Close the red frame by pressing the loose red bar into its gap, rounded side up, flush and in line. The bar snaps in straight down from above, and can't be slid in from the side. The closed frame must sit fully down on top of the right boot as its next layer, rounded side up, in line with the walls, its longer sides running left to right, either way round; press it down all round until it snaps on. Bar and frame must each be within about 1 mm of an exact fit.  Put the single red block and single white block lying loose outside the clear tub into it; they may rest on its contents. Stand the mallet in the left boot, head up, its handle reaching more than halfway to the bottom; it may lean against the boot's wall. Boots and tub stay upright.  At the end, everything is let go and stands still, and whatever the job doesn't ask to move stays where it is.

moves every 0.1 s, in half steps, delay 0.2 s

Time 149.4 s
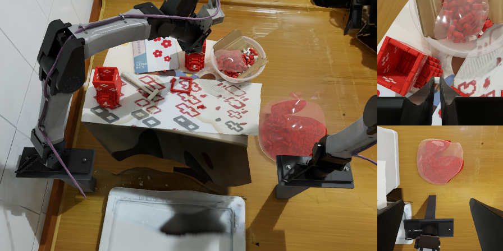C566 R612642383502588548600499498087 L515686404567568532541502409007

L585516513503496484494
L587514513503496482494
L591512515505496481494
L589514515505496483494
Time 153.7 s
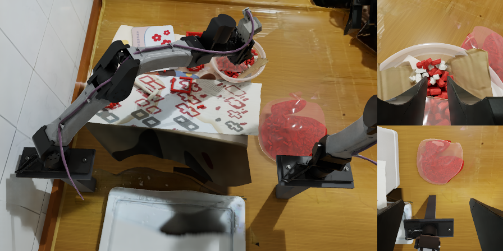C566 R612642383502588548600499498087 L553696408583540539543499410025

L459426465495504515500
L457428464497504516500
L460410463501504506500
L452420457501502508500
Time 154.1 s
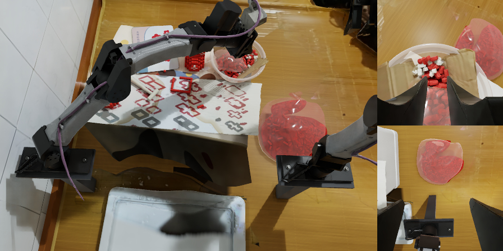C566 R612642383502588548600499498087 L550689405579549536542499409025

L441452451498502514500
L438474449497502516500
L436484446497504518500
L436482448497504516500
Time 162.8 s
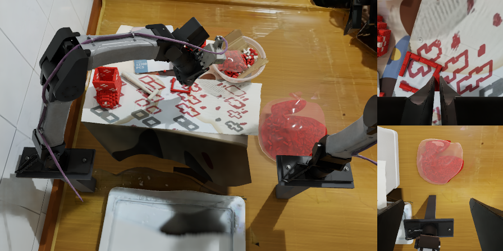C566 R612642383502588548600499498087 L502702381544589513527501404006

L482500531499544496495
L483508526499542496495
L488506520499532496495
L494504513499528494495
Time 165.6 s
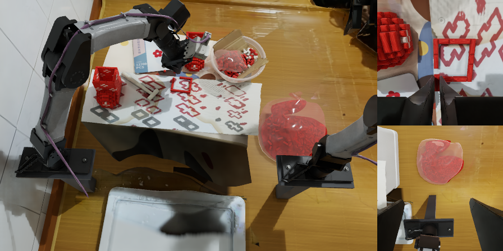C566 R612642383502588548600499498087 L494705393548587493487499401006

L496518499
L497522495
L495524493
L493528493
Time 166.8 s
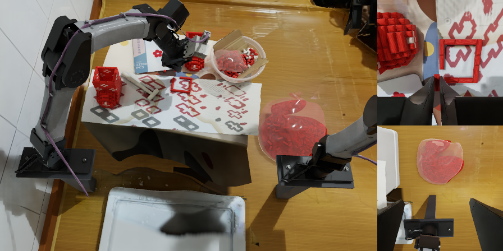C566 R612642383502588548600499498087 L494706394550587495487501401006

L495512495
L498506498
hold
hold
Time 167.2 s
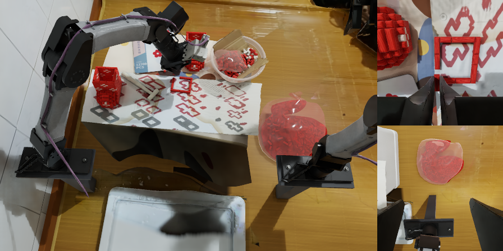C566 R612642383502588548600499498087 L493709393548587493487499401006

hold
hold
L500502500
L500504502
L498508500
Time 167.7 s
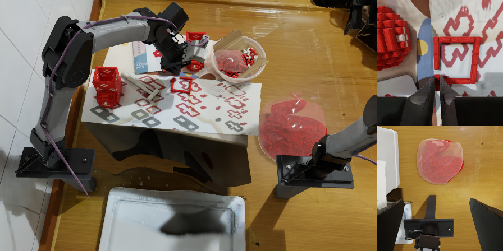C566 R612642383502588548600499498087 L493709393549587493487499401006

L498508502
L498510500
L500510500
L500512500
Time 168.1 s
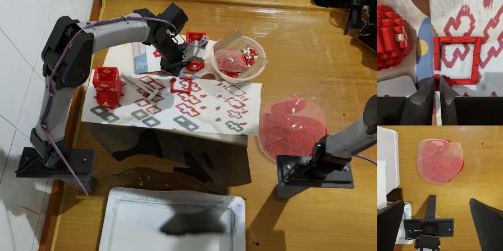C566 R612642383502588548600499498087 L493710393549587493487499401006

L500512498
L500512498
L500512498
L500512498
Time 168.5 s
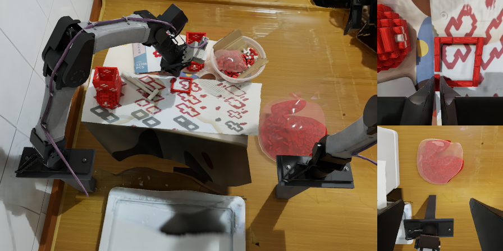C566 R612642383502588548600499498087 L493712393549587493487499401006

L500512498
L500512500
L500512500
L500512500
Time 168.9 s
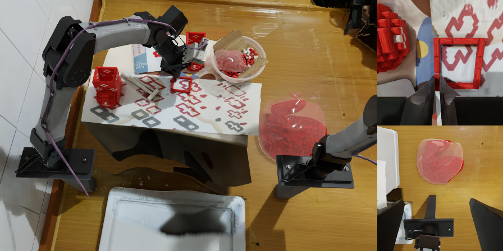C566 R612642383502588548600499498087 L493713393549587493487500401006

L498512498
L498510498
L498510498
L498510498
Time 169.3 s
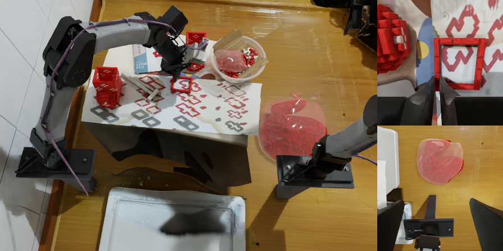C566 R612642383502588548600499498087 L493713393549587493487500401006

L498510498
L498510498
L498508498
L498506500
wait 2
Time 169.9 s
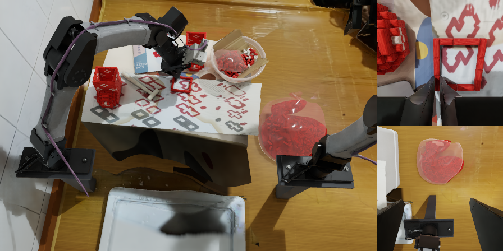C566 R612642383502588548600499498087 L493714393549587493487499401006

L504496503500500502540
L509490506500500502540
L515478509502500500528
L519466509
L515444507505494497500
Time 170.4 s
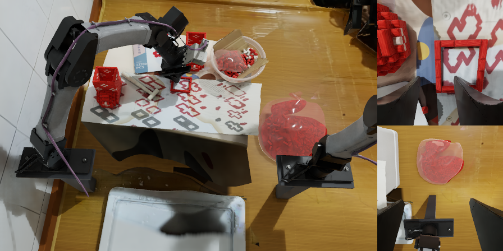C566 R612642383502588548600499498087 L493714394548587492487499401045

L515422505510486491500
L512424502512472488500
L506428499515458486500
L503432494515450484500
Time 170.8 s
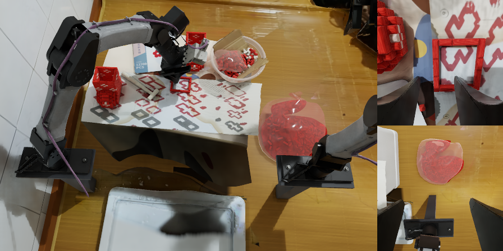C566 R612642383502588548600499498087 L493714394548588494492498400045

L503442494513446486500
L503448496513442486500
L504450499513442486500
L504448501513440484500
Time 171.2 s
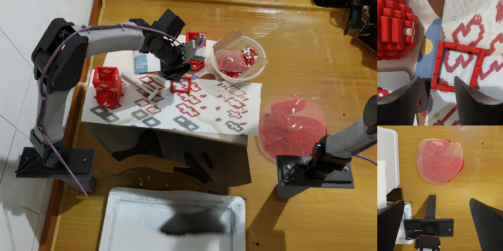C566 R612642383502588548600499498087 L493711392553584511514504401045

L504446503513440484500
L502446502515438482500
L504446503515438482500
L502446502516438480500
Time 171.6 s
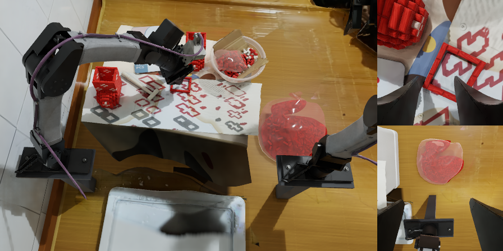C566 R612642383502588548600499498087 L493711391552581526536507407045

L503446507518438481500
L501444506518436479500
L503444509520436479500
L503442509520436477500
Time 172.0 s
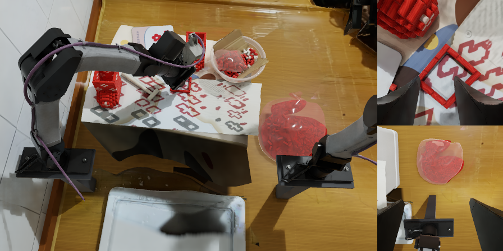C566 R612642383502588548600499498087 L494712389547577543559509420045

L502442511520436475500
L500442512520436475500
L500444512520436475500
L500446512522436475500
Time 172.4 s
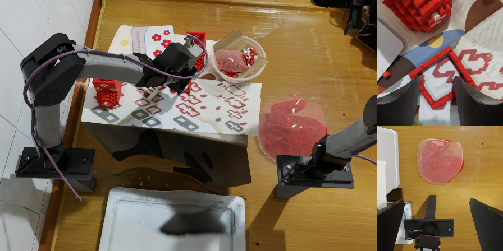C566 R612642383502588548600499498087 L494711388537572559578510438045

L500452512522436475500
L500458512522436475500
L504464515522434475500
L511458518520450477500
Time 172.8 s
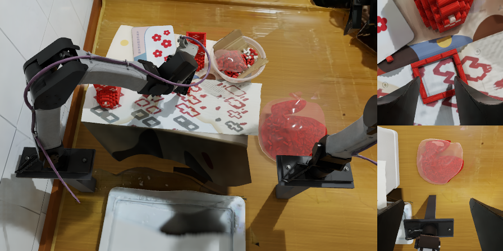C566 R612642383502588548600499498087 L493710387524566572592508462045

L517448521520466477500
L515448521515480482500
L515450517513488486500
L518452515512490488500
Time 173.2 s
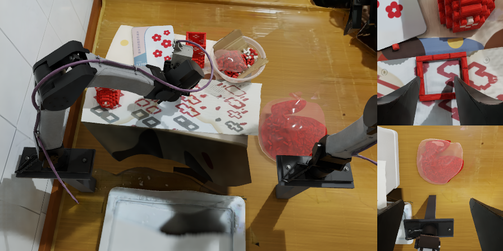C566 R612642383502588548600499498087 L492711387511562578598506481045

L518454513512492490500
L514460511510494491500
L507474505507496495500
L504482503
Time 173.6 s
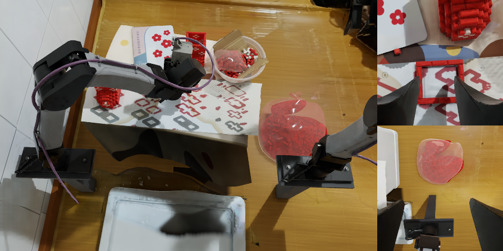C566 R612642383502588548600499498087 L494708389510558580599503485045

L502486500
L504488501
L502490498
L502490498
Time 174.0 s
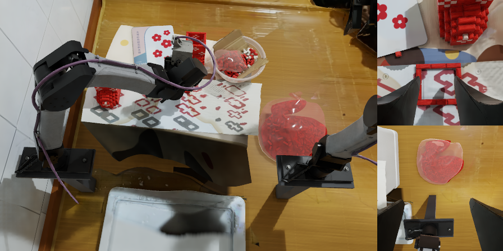C566 R612642383502588548600499498087 L494707389509557582599503487045

L502492500
L502492500
L502492500
L502496500
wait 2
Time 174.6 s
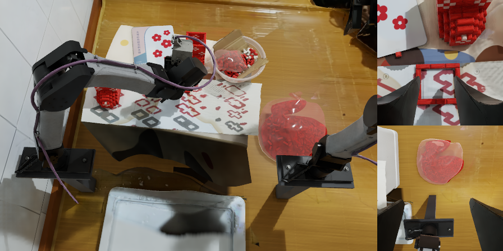C566 R612642383502588548600499498087 L494706389510556582599502487045

hold
L500500500498502500539
L500500500498502500539
L500500500498502500522
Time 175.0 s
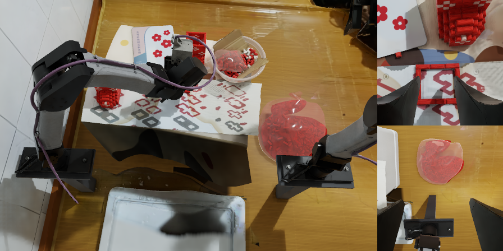C566 R612642383502588548600499498087 L494705389510556582599502487053

hold
hold
hold
hold
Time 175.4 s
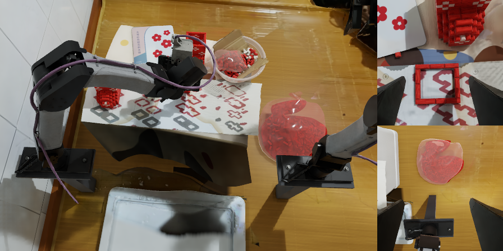C566 R612642383502588548600499498087 L494705389510556582599501486084

hold
hold
L499512496
L499522494
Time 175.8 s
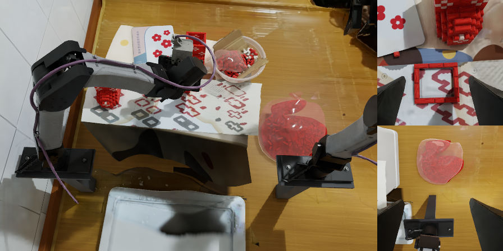C566 R612642383502588548600499498087 L495705389511557582599501486084

L497526493
L491534492
L488542490499498506500
L484550487499498508500
L482552487496498510500
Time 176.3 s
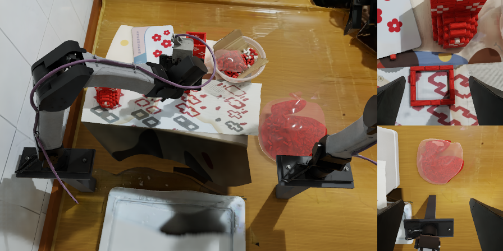C566 R612642383502588548600499498087 L496704390513555582599498486084

L479556490496498510500
L479560490496496510500
L479558490496496511500
L479558490496496511500
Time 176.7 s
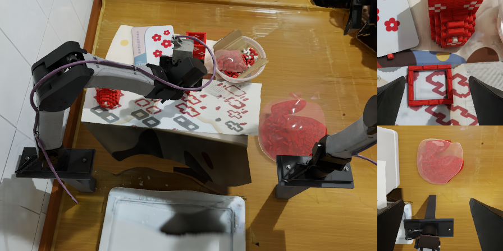C566 R612642383502588548600499498087 L497705389514555583599497485084

L479556492496498511500
L479556490496498511500
L477556490496498511500
L477554490496498513500
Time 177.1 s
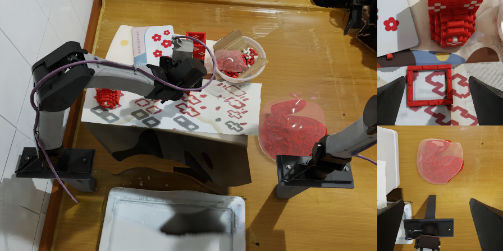C566 R612642383502588548600499498087 L497705389514554583599496485084

L481546493496498511500
L490524496499498506500
L494508499
hold
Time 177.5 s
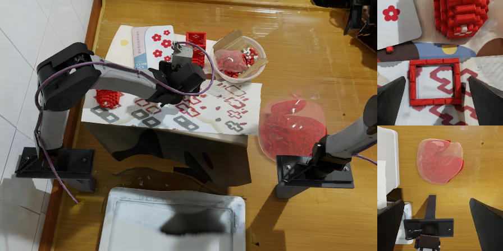C566 R612642383502588548600499498087 L494712388511557581599501485084

hold
hold
hold
hold
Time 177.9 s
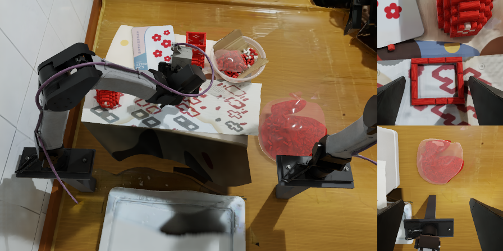C566 R612642383502588548600499498087 L494712388511557582599501486084

L500502500500500500493
L500504500500500500493
hold
hold
hold
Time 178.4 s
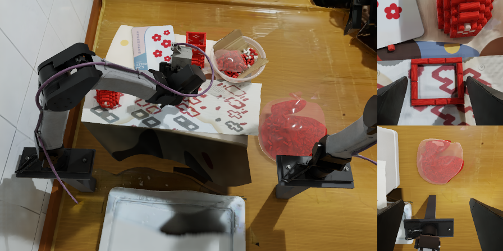C566 R612642383502588548600499498087 L494712388511556582599501486078

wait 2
L500500500500500500479
L500500500500500500479
L500500500500500500488
L500500500500500500489
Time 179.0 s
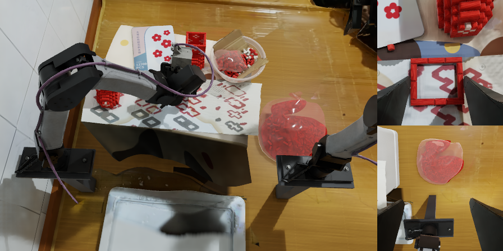C566 R612642383502588548600499498087 L494712388511556582599501486070

L500500500500500500489
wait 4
L511458504503500494490
L521418510506500487490
L533378522507498485490
L545340534507498481490
L549352535510498477490
L548364543510498479490
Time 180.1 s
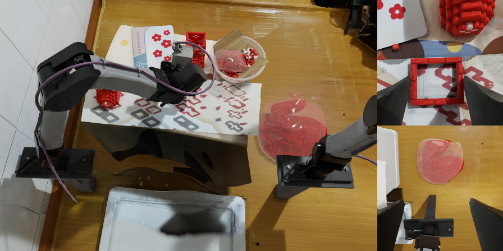C566 R612642383502588548600499498087 L494709388508558581599504487070

L540384553504498490490
L548382575503496492490
L556390591503496492490
L546424585500498498490
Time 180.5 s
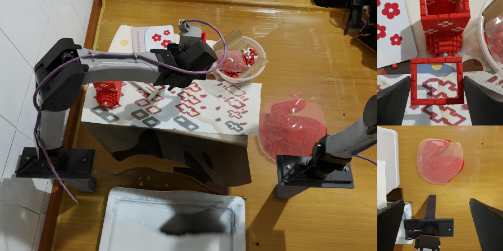C566 R612642383502588548600499498087 L502691394510555583599499488070

L534448573498500500490
L524462561498502502490
L520466550
L516468537498504500490
